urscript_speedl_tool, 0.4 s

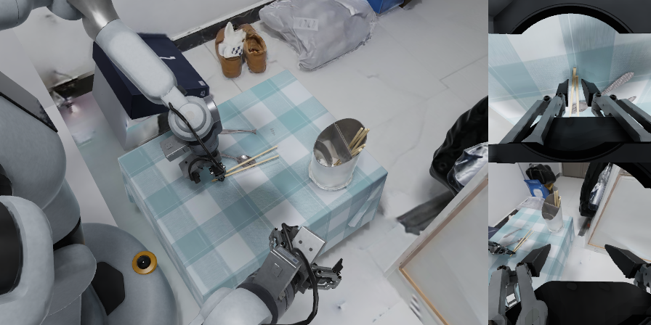R 142 783 291, 52 60 61, 77 -1 -64, 98. L -65 1027 573, 15 99 8, -44 0 90, 27. Camera 1042, 0 86 51, 100 0 0

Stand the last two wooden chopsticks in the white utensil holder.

speedl(in_tool([0.000, 0.000, 0.000, 0.00, 0.00, 0.00]), a=5) # right
rq_move(0) # right
speedl(in_tool([-0.004, -0.001, 0.004, 0.00, 0.00, 0.00]), a=5) # left
rq_move(255) # left
